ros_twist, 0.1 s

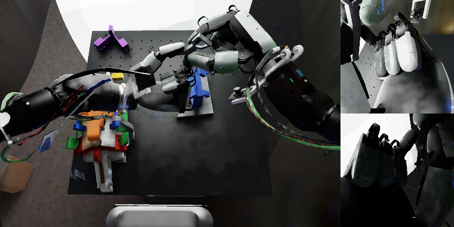R 472 -25 248, -2 99 16, -100 -1 -7, 18, tips 40 93 67, 43 53 75, 23 76 1, 39 72 -12, 53 71 -25. L 478 -11 234, 91 -39 12, -23 -74 -63, 11, tips 33 -91 74, 36 -58 79, 15 -76 10, 30 -76 -4, 44 -76 -15. Camera 144 0 700, 39 3 -92, 2 -100 -3

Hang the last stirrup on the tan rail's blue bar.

right_twist: {linear: {x: -0.001, y: -0.055, z: -0.013}, angular: {x: 0.00, y: 0.00, z: 0.00}}
right_gripper: {position: 0.025}
right_thumb: {thumb_x: 0.000, thumb_y: 0.000, thumb_z: 0.000}
right_index: {index_x: 0.000, index_y: 0.000, index_z: 0.000}
right_middle: {middle_x: 0.000, middle_y: 0.000, middle_z: 0.000}
right_ring: {ring_x: 0.000, ring_y: 0.000, ring_z: 0.000}
right_little: {little_x: 0.000, little_y: 0.000, little_z: 0.000}
left_twist: {linear: {x: 0.000, y: 0.000, z: 0.000}, angular: {x: 0.00, y: 0.00, z: 0.00}}
left_gripper: {position: 0.000}
left_thumb: {thumb_x: 0.000, thumb_y: 0.000, thumb_z: 0.000}
left_index: {index_x: 0.000, index_y: 0.000, index_z: 0.000}
left_middle: {middle_x: 0.000, middle_y: 0.000, middle_z: 0.000}
left_ring: {ring_x: 0.000, ring_y: 0.000, ring_z: 0.000}
left_little: {little_x: 0.000, little_y: 0.000, little_z: 0.000}
